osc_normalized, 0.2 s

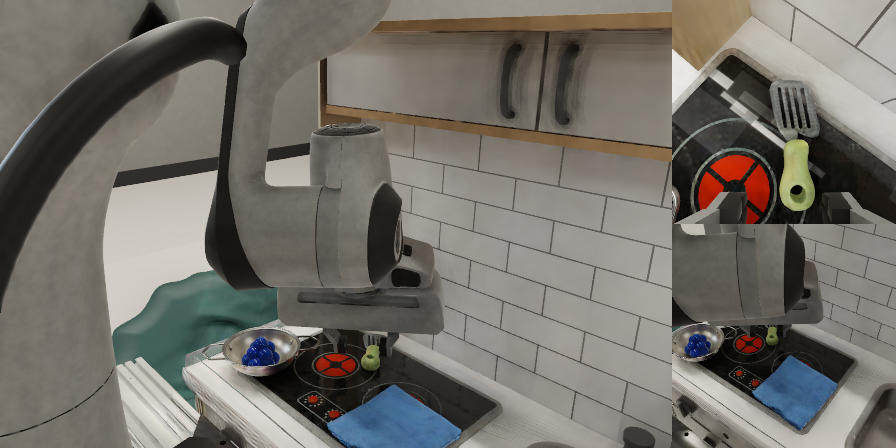R 387 98 34, 18 8 -98, 59 -80 4, 43. Camera -49 -335 398, 64 70 -32, 74 -67 0

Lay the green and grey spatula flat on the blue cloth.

[0.000, -0.004, -0.007, -0.005, 0.000, -0.001, -0.11]
